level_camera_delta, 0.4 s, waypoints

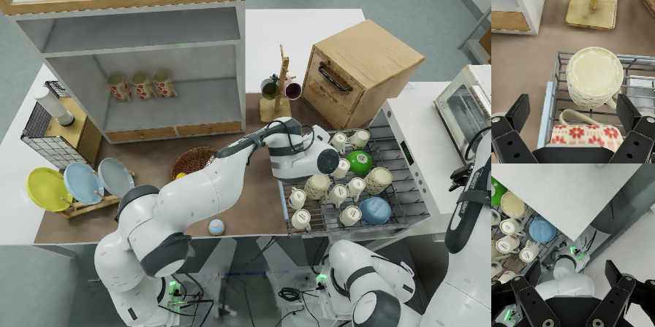R 591 659 254, 0 100 -1, 72 -1 -70, 88. L 169 853 555, -14 76 64, 98 2 19, 88. Camera 1090, 0 87 49, 100 0 0

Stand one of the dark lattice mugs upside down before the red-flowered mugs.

R500500500500500500501 L527510516500498497500
